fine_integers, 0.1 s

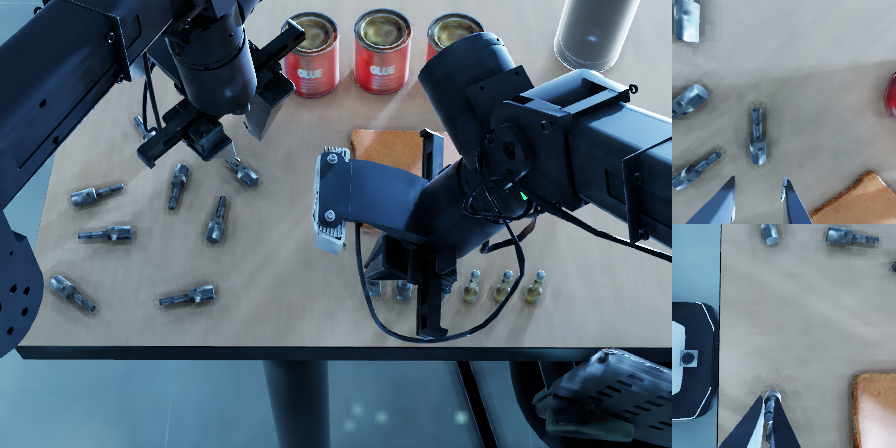R 344 -30 55, 2 51 -86, 100 -4 0, 5. L 465 92 57, 9 -5 -99, 71 -70 11, 28. Camera -6 -11 698, 52 2 -86, 3 -100 0
34389,-3003,5512,-19612,-18804,-5460,490,46480,9214,5672,28153,11823,1014,2793

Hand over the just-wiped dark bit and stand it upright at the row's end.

34430,-2992,5467,-19603,-18822,-5451,0,46397,9377,5598,28201,11884,981,2766
